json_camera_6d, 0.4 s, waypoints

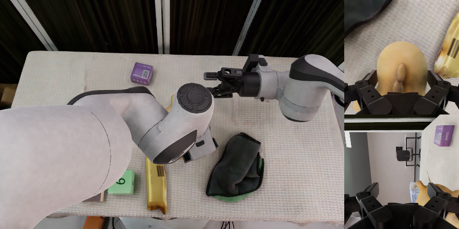R 96 -91 762, -100 -2 0, 0 37 93, 85. L 39 88 791, -1 37 93, -91 38 -16, 85. Camera 843, 1 -36 -93
{"right": {"position": [0.096, -0.091, 0.762], "rotation": [0.016, -0.929, 0.369, -0.002, 0.369, 0.929], "gripper": 0.085}, "left": {"position": [0.039, 0.088, 0.791], "rotation": [0.417, 0.847, -0.330, -0.909, 0.384, -0.164], "gripper": 0.085}}

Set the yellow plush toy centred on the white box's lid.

{"right": {"position": [0.096, -0.092, 0.762], "rotation": [0.016, -0.930, 0.368, -0.003, 0.368, 0.930], "gripper": 0.085}, "left": {"position": [0.040, 0.052, 0.698], "rotation": [0.416, 0.847, -0.330, -0.909, 0.382, -0.165], "gripper": 0.085}}
